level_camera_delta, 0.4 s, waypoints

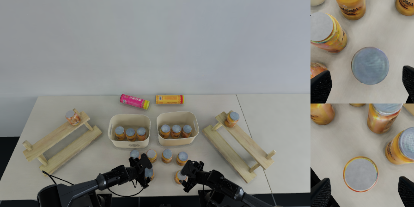R 177 953 204, -38 88 29, 60 -1 80, 85. L -42 955 220, 40 88 25, 53 0 -85, 84. Camera 1085, 1 82 57, 100 -1 0

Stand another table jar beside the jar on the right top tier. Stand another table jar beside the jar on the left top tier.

R486554503499498500501 L516553502500502500501
